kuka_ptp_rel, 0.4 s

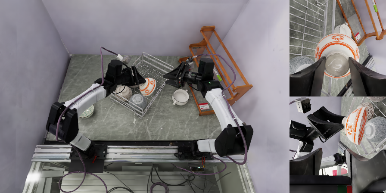R joints 7 75 65 -18 -50 56, 317 -116 305, 47 83 -30, 3 -35 -93, 48. L joints -28 88 65 -3 22 -37, 352 19 232, 56 -73 -39, -36 -64 69, 46. Camera -189 29 957, 52 -4 -86, 0 -100 4

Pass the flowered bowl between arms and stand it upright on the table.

R: PTP_REL {A1 3.92, A2 0.11, A3 -0.97, A4 5.45, A5 3.39, A6 4.81}
R: GRIP(50.0)
L: PTP_REL {A1 1.32, A2 -3.73, A3 -9.73, A4 13.13, A5 2.07, A6 -13.28}
L: GRIP(0.1)
